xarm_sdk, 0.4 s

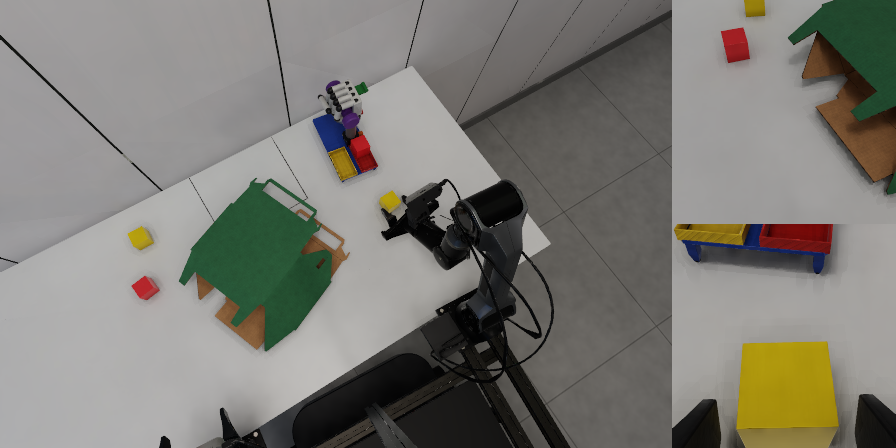R 330 -308 36, 84 4 -55, 4 -100 0, 58. L 102 291 247, 84 -7 -54, -10 -99 -3, 100. Camera 79 19 1038, 27 -16 -95, -51 -86 0
right.set_servo_cartesian([329.9, -308.3, 36.0, -179.8, -56.8, 2.2])
right.set_gripper_position(493)
left.set_servo_cartesian([101.6, 291.1, 247.2, -177.3, -57.5, -8.0])
left.set_gripper_position(850)

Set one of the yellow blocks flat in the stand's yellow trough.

right.set_servo_cartesian([346.0, -307.9, 31.1, -180.2, -57.6, 2.5])
right.set_gripper_position(491)
